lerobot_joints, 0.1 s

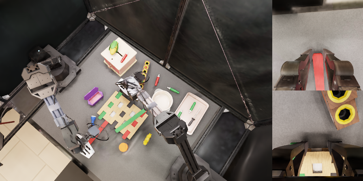R joints -17 46 -26 5 70 73, 137 51 15, -9 1 -100, -4 -100 0, 37. L joints -29 31 0 0 58 -114, -228 55 17, -2 -2 -100, 7 100 -2, 20. Camera -63 -174 1107, 22 18 -96, 61 -79 -1
{"right_j1.pos": -16.9, "right_j2.pos": 45.8, "right_j3.pos": -25.5, "right_j4.pos": 4.7, "right_j5.pos": 70.1, "right_j6.pos": 73.3, "right_grip.pos": 59, "left_j1.pos": -28.8, "left_j2.pos": 31.3, "left_j3.pos": -0.2, "left_j4.pos": 0.4, "left_j5.pos": 58.4, "left_j6.pos": -113.8, "left_grip.pos": 32}

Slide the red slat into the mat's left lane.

{"right_j1.pos": -16.9, "right_j2.pos": 45.8, "right_j3.pos": -25.5, "right_j4.pos": 4.7, "right_j5.pos": 70.1, "right_j6.pos": 73.3, "right_grip.pos": 58, "left_j1.pos": -25.7, "left_j2.pos": 29.5, "left_j3.pos": 3.2, "left_j4.pos": 0.4, "left_j5.pos": 56.8, "left_j6.pos": -110.9, "left_grip.pos": 0}
